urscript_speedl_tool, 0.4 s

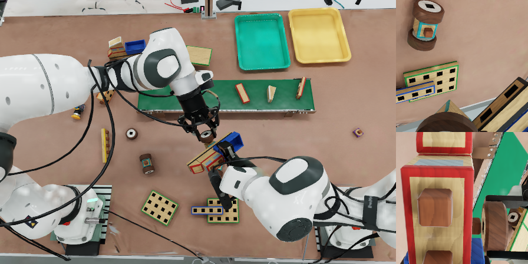R 51 744 178, -35 71 62, -35 -71 62, 53. L -1 756 234, 33 71 -62, 93 -36 8, 52. Camera 1024, -4 95 31, 100 4 0

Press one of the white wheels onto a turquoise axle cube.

speedl(in_tool([0.000, 0.000, 0.000, 0.00, 0.00, 0.00]), a=5) # right
rq_move(220) # right
speedl(in_tool([0.001, 0.000, 0.020, -0.01, 0.01, 0.01]), a=5) # left
rq_move(220) # left
